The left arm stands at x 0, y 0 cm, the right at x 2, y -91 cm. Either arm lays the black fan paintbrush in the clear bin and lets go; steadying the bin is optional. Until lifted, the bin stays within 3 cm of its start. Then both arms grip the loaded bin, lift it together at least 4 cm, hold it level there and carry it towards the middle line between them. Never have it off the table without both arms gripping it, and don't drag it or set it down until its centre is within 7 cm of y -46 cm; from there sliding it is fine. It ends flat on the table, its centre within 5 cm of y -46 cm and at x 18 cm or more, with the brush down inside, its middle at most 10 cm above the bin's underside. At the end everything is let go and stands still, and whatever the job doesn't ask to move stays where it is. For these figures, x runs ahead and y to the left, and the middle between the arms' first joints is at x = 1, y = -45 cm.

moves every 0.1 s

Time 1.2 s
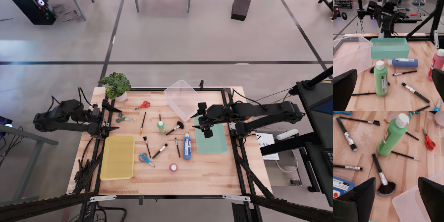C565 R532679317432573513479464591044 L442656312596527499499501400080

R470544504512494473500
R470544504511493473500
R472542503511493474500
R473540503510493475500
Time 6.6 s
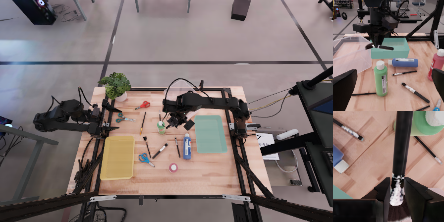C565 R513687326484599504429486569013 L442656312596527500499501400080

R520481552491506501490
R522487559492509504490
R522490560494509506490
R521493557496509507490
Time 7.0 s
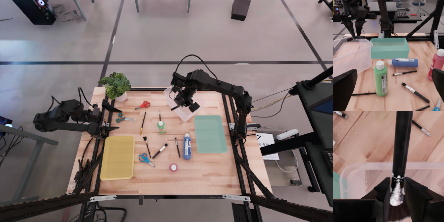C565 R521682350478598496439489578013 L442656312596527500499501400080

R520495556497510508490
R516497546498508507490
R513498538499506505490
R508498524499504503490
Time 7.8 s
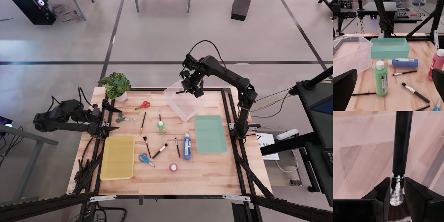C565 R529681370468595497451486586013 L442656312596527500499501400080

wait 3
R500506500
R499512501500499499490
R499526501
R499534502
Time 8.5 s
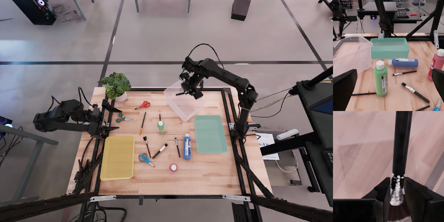C565 R528688370469595496450487585013 L442656312596527500499501400080

R498540502500499499490
R498539502
R499539502
R499540501
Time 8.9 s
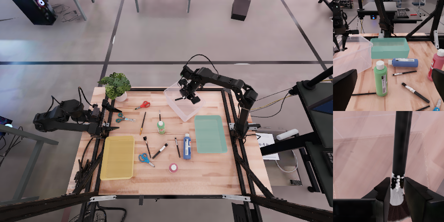C565 R528704370469595496449487585013 L442656312596527500499501400080

R500536501
R500533500
R500528501
R500525501
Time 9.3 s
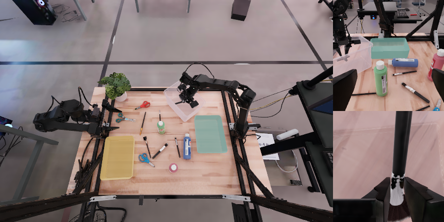C565 R528716371469595496449487585013 L442656312596527500499501400080

R500519500
R500515500
R500510500
R500508500
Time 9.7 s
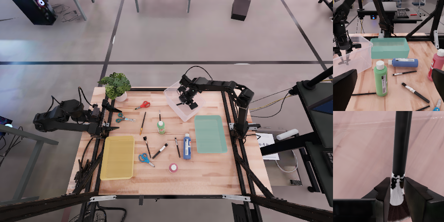C565 R528722371469595496449487585013 L442656312596527500499501400080

R500503500500500499520
R500501500500500499520
R500500500500500500516
hold
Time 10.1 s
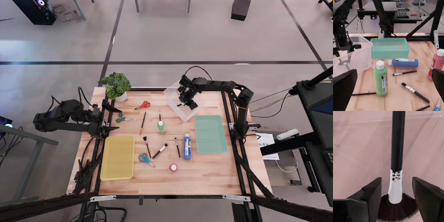C565 R528722371470595496449487585032 L442656312596527500499501400080

hold
hold
hold
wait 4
L504501504499498501466
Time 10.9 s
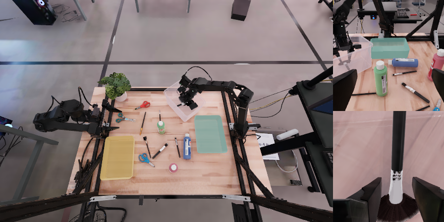C565 R528722371470595496449487585032 L442656312596527500500500400074

L508503509498496502466
L518506520496491505477
L526508528494488507495
L532510537491487509500
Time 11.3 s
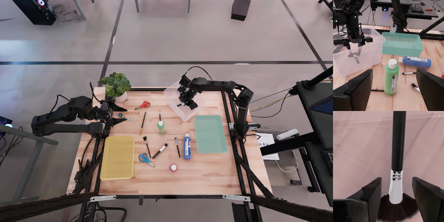C565 R528722371470595496449487585032 L450659321593535511514495401046

L536511541489487509500
R500493500 L538511542488489508500
R500486500 L539511542488491508500
R500473500 L538512543486493508500
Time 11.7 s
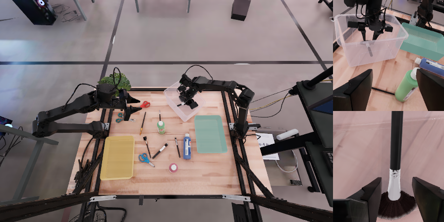C565 R528718371470595496449487585032 L465665338585550517530481407046

R500463500 L538513543486494507500
R501456499 L536513544485494506500
R501455498 L536514545484495505500
R508460490502499500500 L532515547484495504500
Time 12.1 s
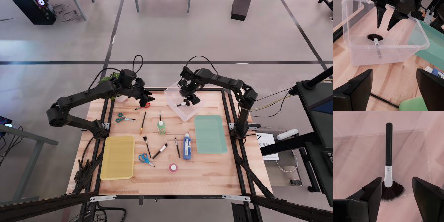C565 R529702370470595496448487585032 L480671356579561512540465416046

R515465484503499500500 L529517548484496503500
R526472472505498500514 L526519549484496501500
R533476463507497501514 L525519549483496500500
R537480459508497502509 L522519547484497499500
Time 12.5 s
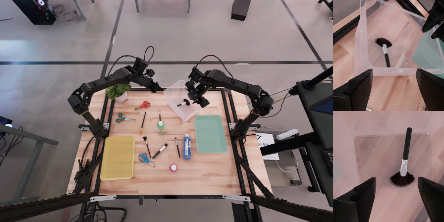C565 R539690358469595503445479581045 L490679376577564503546447429046

R537481460507496502500 L519518545485498498500
R530484466506496502500 L515516537488498498500
R525487472505496501500 L512513530490498498500
R516492482503497501500 L508508519493499499500
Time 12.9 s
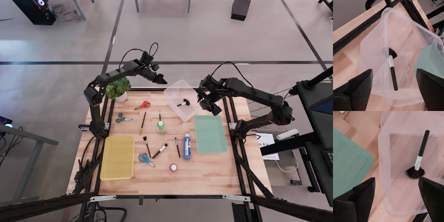C565 R550684345466594509441472576046 L496685390579562495547435440046

R510495489502498501500 L505505512496500499500
R504498495 L502501505
R502499498 L501501501
hold
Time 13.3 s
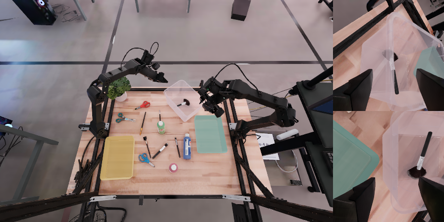C565 R552683343465593510441470575046 L497686392579561494547434442046

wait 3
R497505501 L504503500
R496510502 L508505500
R493519504 L515510500499500500500
R491525505 L519515500498499499500
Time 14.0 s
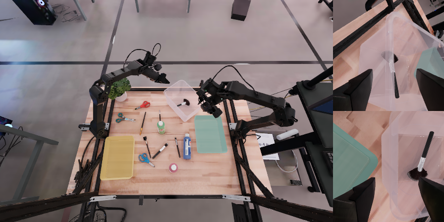C565 R550687344465593510441470575046 L501689392579561493546433442046

R491525504 L519514500
R492523504 L517513499
R493519503 L515510499
R494517502 L513509499
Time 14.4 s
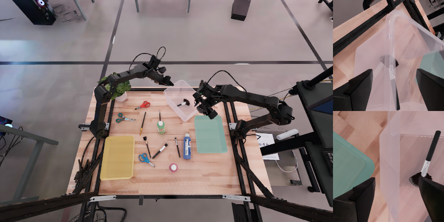C565 R547696346465593510441470575046 L507694391580560493546432443046

R495513501 L510507500
R496511502 L508506501
R497507501 L505504500
R499504501 L504503500
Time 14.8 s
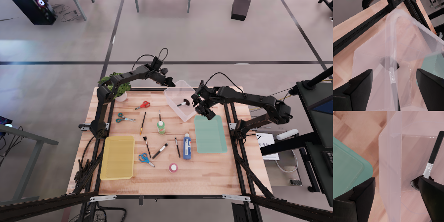C565 R546699346465593510441470575046 L510696391580560493546432443046

R500502501500501500460 L502501500500500500460
R500501500500501500460 L501500500500500500460
R500501500500500499467 L500500500500500500466
R501501500500500499487 L501499499500500500485
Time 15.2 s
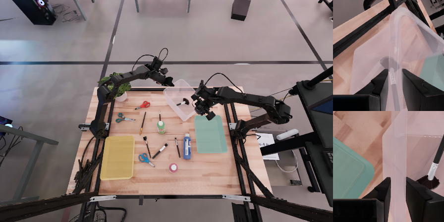C565 R546700346466594509441471575013 L510697392579561494547433443013

R500500500500500500488 L501499499500500500487
R500500500500500500488 L501500499500500500487
R500500500500500500488 L500500499500500500487
L500500499
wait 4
R500496500 L501496500
R500492500 L501491499
R500481500 L500481499
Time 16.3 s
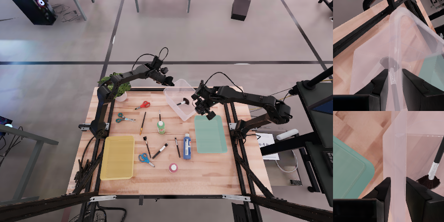C565 R546698346466594509441471575013 L510694391579561494547433443014

R500473500 L499473499
R500469500 L499469499
R500469500 L500468499
R500477500 L500477499
